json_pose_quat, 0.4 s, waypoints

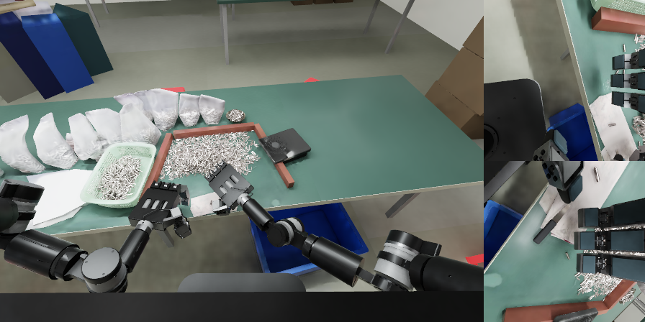R 497 54 35, 15 -27 -95, -99 -3 -14, 17, tips -111 -71 126, -95 -93 120, -69 -108 121, -47 -128 115. L 376 204 76, -23 -7 -97, 84 50 -23, 105, tips -111 46 142, -152 164 132, -127 186 132, -100 204 124. Base. Camera 43 0 808, 63 0 -77, 0 -100 0
{"right": {"position": [0.497, 0.054, 0.035], "rotation": [0.044, 0.704, -0.694, 0.148], "gripper": 0.017, "thumb": [-0.111, -0.071, 0.126], "index": [-0.095, -0.093, 0.120], "middle": [-0.069, -0.108, 0.121], "ring": [-0.047, -0.128, 0.115]}, "left": {"position": [0.376, 0.204, 0.076], "rotation": [0.082, -0.493, -0.862, 0.085], "gripper": 0.105, "thumb": [-0.111, 0.046, 0.142], "index": [-0.152, 0.164, 0.132], "middle": [-0.127, 0.186, 0.132], "ring": [-0.100, 0.204, 0.124]}, "base": [0.000, 0.000, 0.000]}

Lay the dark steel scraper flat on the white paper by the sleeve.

{"right": {"position": [0.507, -0.013, 0.025], "rotation": [0.001, 0.722, -0.692, 0.012], "gripper": 0.026, "thumb": [-0.111, -0.069, 0.127], "index": [-0.099, -0.100, 0.126], "middle": [-0.075, -0.117, 0.126], "ring": [-0.053, -0.137, 0.120]}, "left": {"gripper": 0.104, "thumb": [-0.112, 0.047, 0.142], "index": [-0.151, 0.164, 0.132]}, "base": [0.000, 0.000, -0.001]}
